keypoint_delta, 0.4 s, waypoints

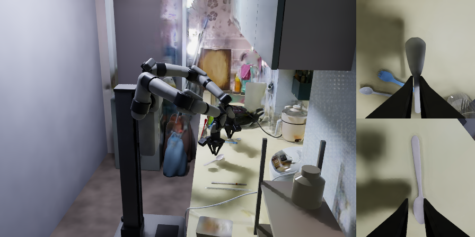R 209 824 1677, 0 100 -1, -56 1 83, 20. L 322 805 1870, -1 100 -1, -95 -1 -32, 9. Base. Camera 882, 0 34 94, 100 0 0

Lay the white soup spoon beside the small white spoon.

R500507504500501499494500506 L523500532514499498492499502 B500500500
